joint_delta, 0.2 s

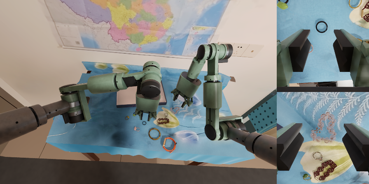R joints 137 -101 -77 -91 -8 133 54, 526 -228 72, 0 0 -100, -73 -69 0, 47. L joints 25 111 -31 -75 -52 107 -85, 420 -36 72, -1 0 -100, -14 -99 0, 28. Torso joints 572. Base. Head 0 52. Camera 106 0 690, 61 1 -79, 4 -100 2

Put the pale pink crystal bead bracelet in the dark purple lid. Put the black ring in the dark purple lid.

R488501497505503484502499 L499486537510479463499505 B500500500
